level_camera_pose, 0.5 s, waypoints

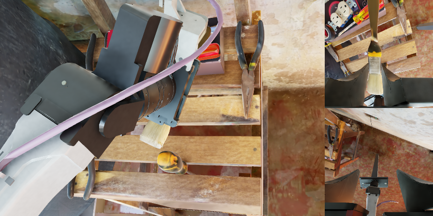R 278 370 351, -12 90 43, 97 1 26, 87. L -143 517 185, 11 88 46, 88 13 -46, 27. Camera 685, -28 91 30, 96 29 0
R570592338488590543597501526087 L464629296511588546588513454027

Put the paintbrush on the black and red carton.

L445619340543586526535511407000
